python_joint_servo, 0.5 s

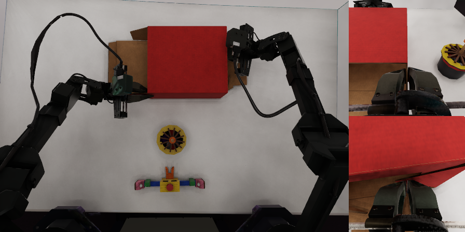R joints -3 53 -22 -132 -63 71, 553 -170 40, 9 66 -74, 99 -15 -1, 0. L joints -6 36 14 108 -62 -48, 415 61 84, -1 -85 -53, -100 0 1, 3. Camera 298 -4 854, 7 -1 -100, -1 -100 1
right.servo_j([-0.052, 0.923, -0.390, -2.308, -1.101, 1.245])
right.gripper.move(0.000)
left.servo_j([-0.105, 0.632, 0.236, 1.878, -1.079, -0.844])
left.gripper.move(0.003)

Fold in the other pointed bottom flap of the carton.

right.servo_j([-0.119, 0.928, -0.388, -2.273, -1.194, 1.139])
left.servo_j([-0.099, 0.641, 0.232, 1.878, -1.075, -0.828])
left.gripper.move(0.000)
